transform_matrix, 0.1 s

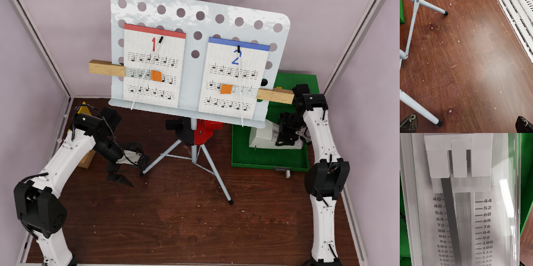R 496 -322 111, 8 28 -96, -98 20 -2, 75. L 294 185 204, -23 -60 -76, -94 34 2, 94. Camera -123 -12 1113, 53 0 -85, 1 -100 1
right matrix: -0.182 -0.980 0.079 0.496 -0.940 0.196 0.278 -0.322 -0.288 -0.023 -0.957 0.111; gripper: 0.075
left matrix: -0.252 -0.939 -0.233 0.294 -0.721 0.343 -0.603 0.185 0.646 0.016 -0.763 0.204; gripper: 0.094

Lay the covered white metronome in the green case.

right matrix: -0.236 -0.969 0.072 0.486 -0.911 0.246 0.331 -0.318 -0.339 0.013 -0.941 0.131; gripper: 0.034
left gripper: 0.095
